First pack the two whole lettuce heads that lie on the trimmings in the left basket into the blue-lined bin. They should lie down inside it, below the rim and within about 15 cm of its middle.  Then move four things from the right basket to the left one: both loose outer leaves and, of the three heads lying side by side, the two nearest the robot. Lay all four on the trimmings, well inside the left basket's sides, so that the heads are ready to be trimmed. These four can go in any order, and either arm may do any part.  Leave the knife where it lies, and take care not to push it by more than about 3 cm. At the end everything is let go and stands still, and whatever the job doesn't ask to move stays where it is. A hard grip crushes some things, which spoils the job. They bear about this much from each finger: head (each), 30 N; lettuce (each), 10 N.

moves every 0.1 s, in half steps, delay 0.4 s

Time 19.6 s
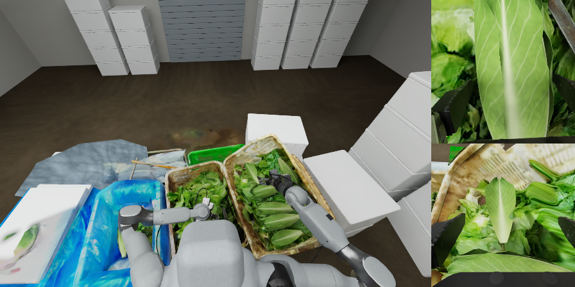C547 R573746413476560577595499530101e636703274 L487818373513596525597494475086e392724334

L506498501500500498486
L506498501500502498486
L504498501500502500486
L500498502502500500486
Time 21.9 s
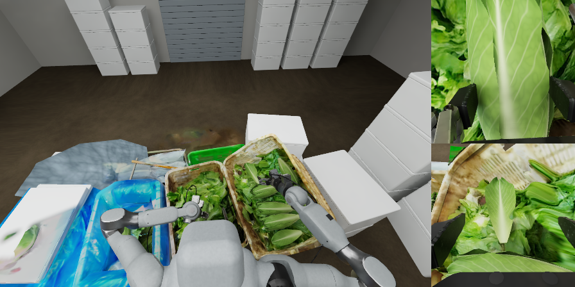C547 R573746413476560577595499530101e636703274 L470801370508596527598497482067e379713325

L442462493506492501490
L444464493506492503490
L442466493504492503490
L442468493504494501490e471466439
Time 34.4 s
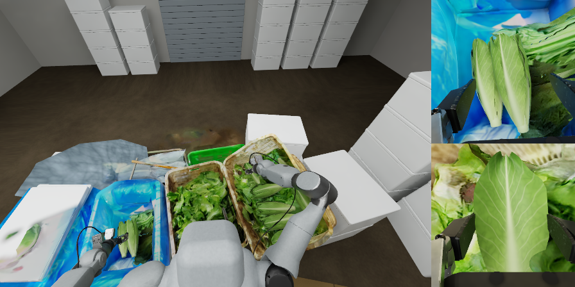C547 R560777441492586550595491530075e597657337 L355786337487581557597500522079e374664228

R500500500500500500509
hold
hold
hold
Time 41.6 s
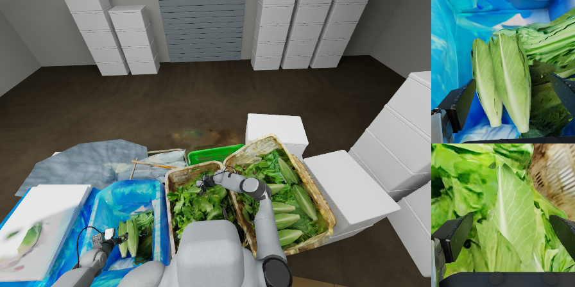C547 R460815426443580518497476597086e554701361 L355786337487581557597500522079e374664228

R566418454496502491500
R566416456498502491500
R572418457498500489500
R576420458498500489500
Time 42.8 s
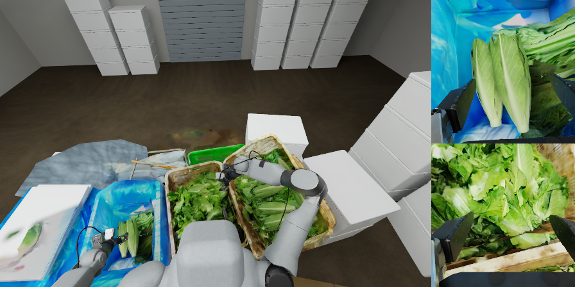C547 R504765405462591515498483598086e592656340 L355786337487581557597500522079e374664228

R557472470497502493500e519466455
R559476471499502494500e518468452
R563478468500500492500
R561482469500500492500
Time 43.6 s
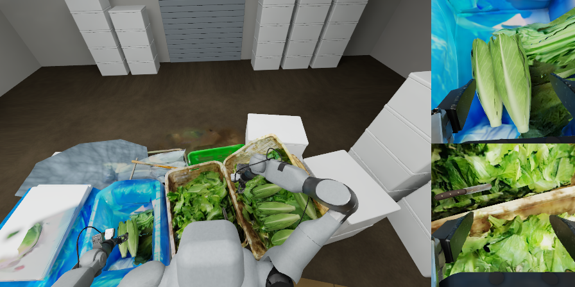C547 R528752394472595514498485599086e604645321 L355786337487581557597500522079e374664228

R563496468499502494500e518488452
R561498469497502493500e513486456
R563498470497502493500
R563498470499502494500
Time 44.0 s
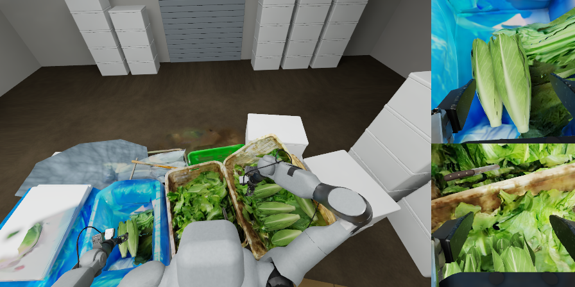C547 R541751388477596513499486599086e610644312 L355786337487581557597500522079e374664228

R559498469499502494500
R557498468499502496500
R561502467499502496500
R561502469499502494500
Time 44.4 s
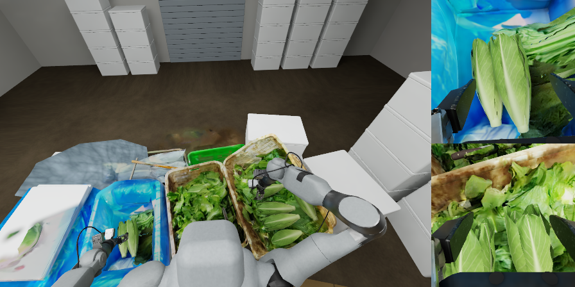C547 R555751382482598512499488599086e614643303 L355786337487581557597500522079e374664228

R550504473499502494500e507498465
R541506478
R534508482498500498500
R521504488
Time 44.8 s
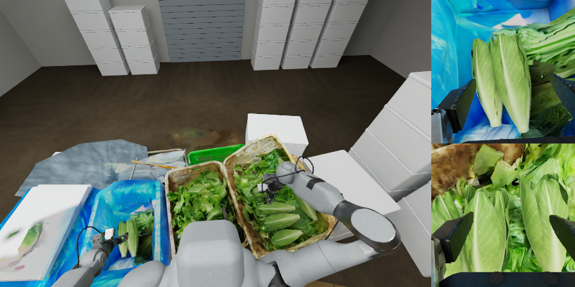C547 R568751375487598511500489599086e618645294 L355786337487581557597500522079e374664228

R516502491498502498500
R518504491
R516506493
R512504492500500498500
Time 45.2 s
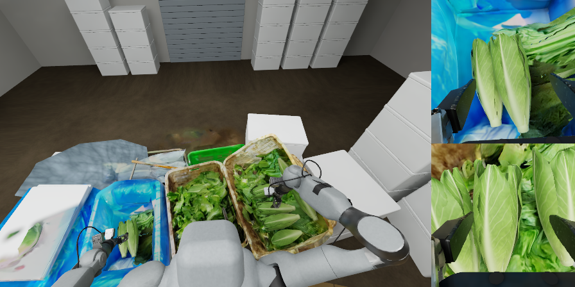C547 R576753371489599510500490599086e620645288 L355786337487581557597500522079e374664228

R511504494
R511504494
R511504494
R507502495
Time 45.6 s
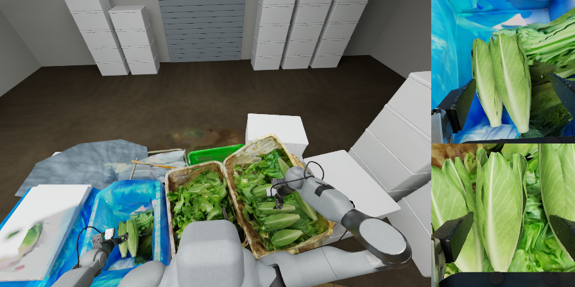C547 R580754370491599510501490600086e621646287 L355786337487581557597500522079e374664228

hold
hold
hold
hold
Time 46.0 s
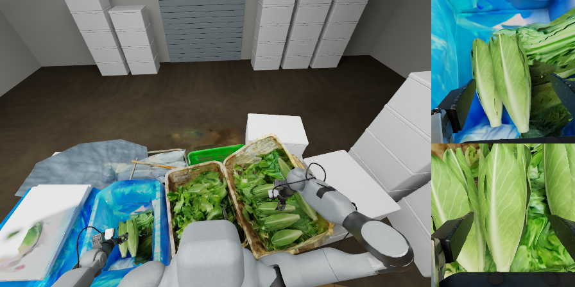C547 R582755368492599510501490599086e621646285 L355786337487581557597500522079e374664228

R494528501
R489554502500500498500
R489562496
R493534496
R496526497
R498528502
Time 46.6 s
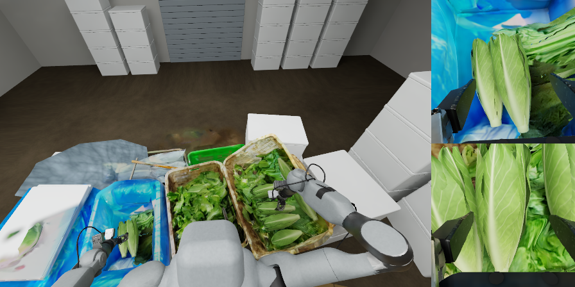C547 R582759369492599511501489599086e622647286 L355786337487581557597500522079e374664228

R496532497
R498526500
R498520500
R500516500
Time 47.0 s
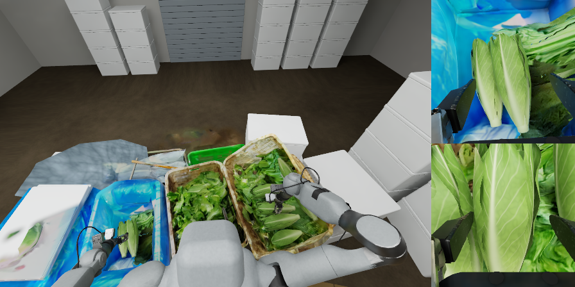C547 R581766369492599511501489599086e622650290 L355786337487581557597500522079e374664228

R500516500
R500516500
R500516500
R500512500
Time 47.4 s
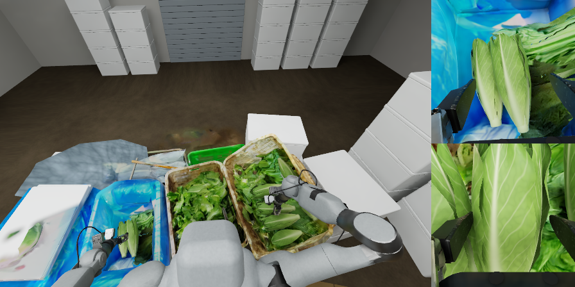C547 R580771369492599510501490599086e623652292 L355786337487581557597500522079e374664228

R500506500498500500493
R500504498498500500493
R502502498498502500486
R502500500500502500486
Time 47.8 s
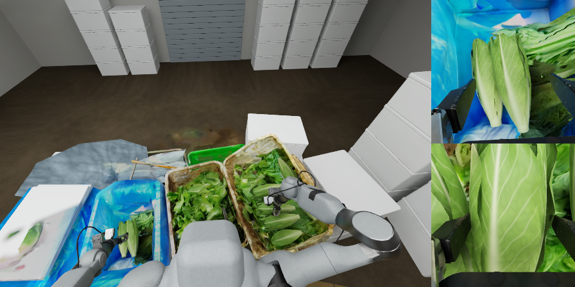C547 R580774369492599511500489599086e623653294 L355786337487581557597500522079e374664228

R502500500500500498486
R502500500500500500486
R502500500500500500486
R500500500500500500493
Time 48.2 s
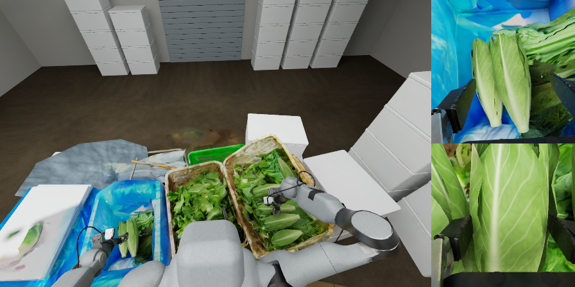C547 R580775368492599510501490600074e623653294 L355786337487581557597500522079e374664228

R500500500500500500493
R500500500500500500493
hold
hold
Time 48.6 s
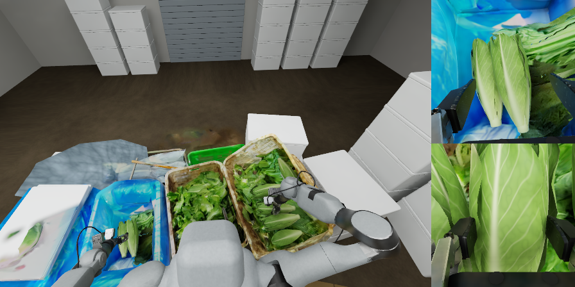C547 R580775369492599510501490600067e623653294 L355786337487581557597500522079e374664228

hold
R498472502
R493446503
R475418515
R458406518504498501490
R443426521506494501490
R439456521504494503490
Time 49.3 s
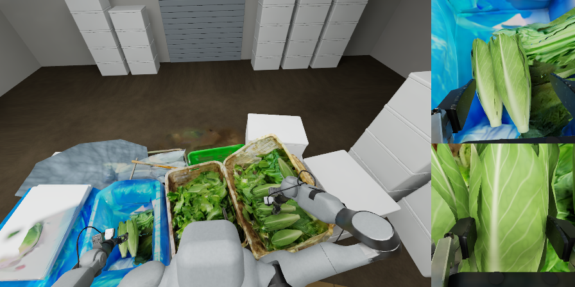C547 R580772368492599509501491600067e623652294 L355786337487581557597500522079e374664228

R431484517502494502490
R431496521502496502490
R429500517502494502490e464476546
R429502517502494502490e460474547
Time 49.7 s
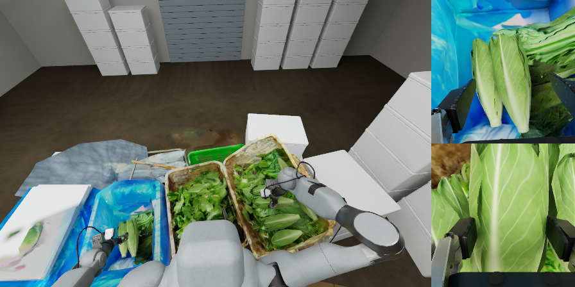C547 R571756371491599510500490599067e619645293 L355786337487581557597500522079e374664228

R429502519502494502490
R433504517502494502490
R433502519502494502490
R429502521501494504490e452480546
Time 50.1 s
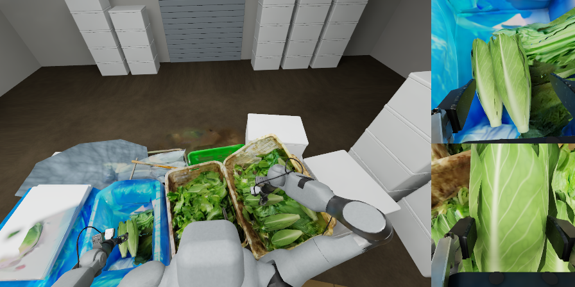C547 R557755375489599511497488599067e613642301 L355786337487581557597500522079e374664228

R429502521502494502490e448478545
R433502521502496502490
R429502521502496502490
R433502521504494503490
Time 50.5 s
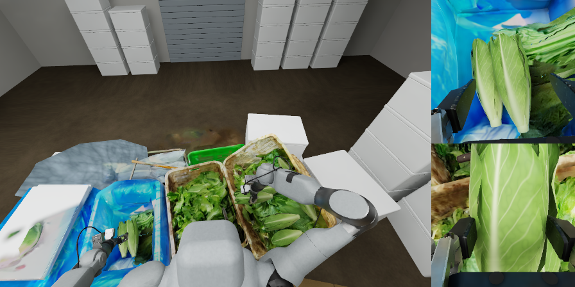C547 R543756378486598511494488599067e606639310 L355786337487581557597500522079e374664228

R431504521503494505490e448488539
R429506521501496504490e441488539
R433506521502494502490
R431512521502494502490
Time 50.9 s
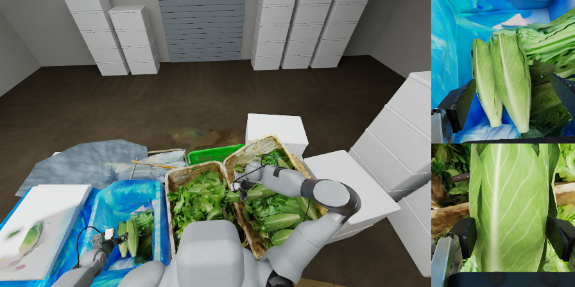C547 R529757382484598512491487599067e597637319 L355786337487581557597500522079e374664228

R429516521504494503490
R431518519503496505490
R435524518501496504490e448508537
R435530518502494502490e444512538
